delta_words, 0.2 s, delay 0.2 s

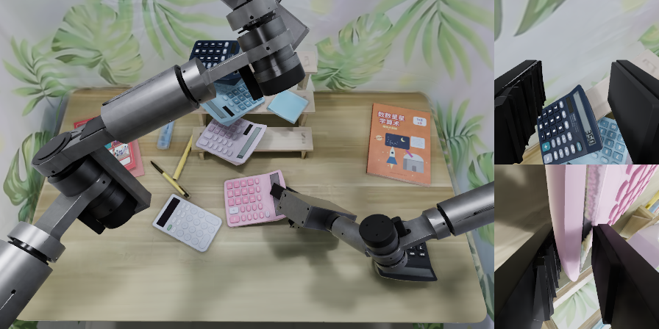R 85 742 316, -52 58 63, -78 -62 -8, 20. L 36 422 533, 10 61 79, 80 41 -42, 42. Camera 779, 1 89 46, 100 -1 0

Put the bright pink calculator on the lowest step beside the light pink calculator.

R left 3 up 19 near 9 close 20 L right 3 down 1 near 2 tipaway 0 close 1
